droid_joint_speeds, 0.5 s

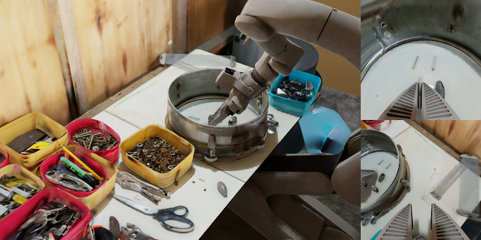R joints 47 -69 -130 -109 91 -61 13, 535 -263 216, 30 26 -92, 64 -77 0, 41. L joints -19 7 135 -117 -168 -47 58, 509 33 33, 52 16 -84, 29 -96 0, 5. Camera 49 1015 881, 40 -68 -61, -86 -51 0

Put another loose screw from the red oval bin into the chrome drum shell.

[0.00, 0.00, 0.00, 0.00, 0.00, 0.00, 0.00, 0.65, 0.00, 0.00, 0.00, 0.00, 0.00, 0.01, 0.00, 0.85]
